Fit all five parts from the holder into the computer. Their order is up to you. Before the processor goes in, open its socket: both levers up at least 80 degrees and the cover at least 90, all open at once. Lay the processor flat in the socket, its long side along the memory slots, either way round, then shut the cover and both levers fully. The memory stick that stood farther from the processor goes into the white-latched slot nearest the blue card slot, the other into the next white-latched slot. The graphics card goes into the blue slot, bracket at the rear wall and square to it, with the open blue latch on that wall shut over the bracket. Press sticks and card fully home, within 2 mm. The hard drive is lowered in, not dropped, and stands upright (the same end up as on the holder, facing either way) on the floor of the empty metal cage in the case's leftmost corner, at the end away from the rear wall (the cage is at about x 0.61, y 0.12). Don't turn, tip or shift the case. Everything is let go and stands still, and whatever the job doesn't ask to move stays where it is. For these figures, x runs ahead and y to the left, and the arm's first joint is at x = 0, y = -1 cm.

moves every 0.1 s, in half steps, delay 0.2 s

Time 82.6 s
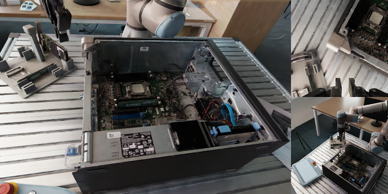C549 R453573360500600501560500420016

R325596558500460500500
R383640539500472500500
R432670522500482500500
R469654514500490500500
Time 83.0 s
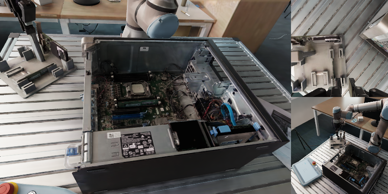C549 R425577369500600501576500435016

R490630506
R498586504
R500554503
R501528502
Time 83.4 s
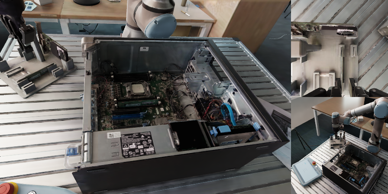C549 R419595371500600501580500440016

R500514500
R500508500
R500504500
hold
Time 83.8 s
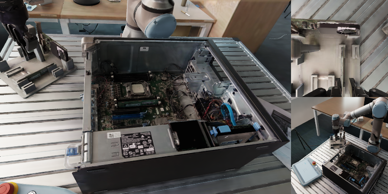C549 R419599371500600501580501440016

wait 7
R500512500
R500522500
R500554500
R500582500
R500600500
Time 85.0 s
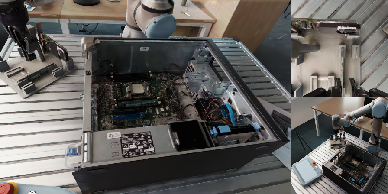C549 R419601371500600501580500440016

R500610500
R500594500
R500576500
R500550500
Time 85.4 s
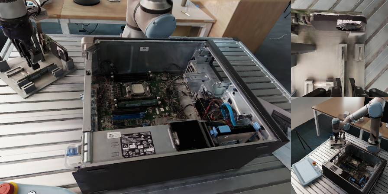C549 R419612371500600501580500440016

R500530500
R500516500
R500508500
hold
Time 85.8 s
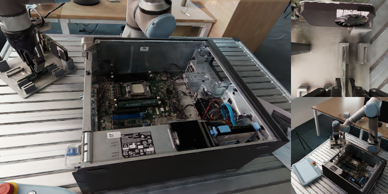C549 R419619371500600501580500440016

hold
hold
R500496500
R500496500
